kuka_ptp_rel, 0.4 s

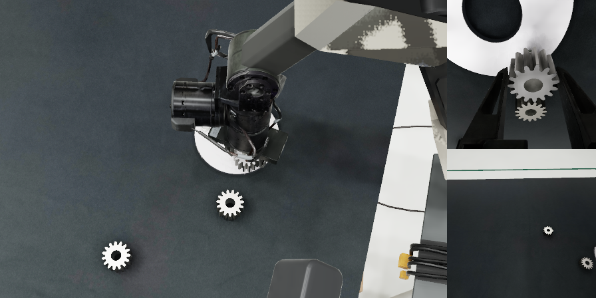R joints 14 92 -66 38 -6 110, 301 55 45, -2 0 -100, -99 13 2, 41. Camera 258 347 808, 10 -36 -93, -96 -27 0

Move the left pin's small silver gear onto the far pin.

PTP_REL {A1 8.76, A2 3.50, A3 -7.69, A4 7.69, A5 -8.16, A6 7.65}
GRIP(0.0)
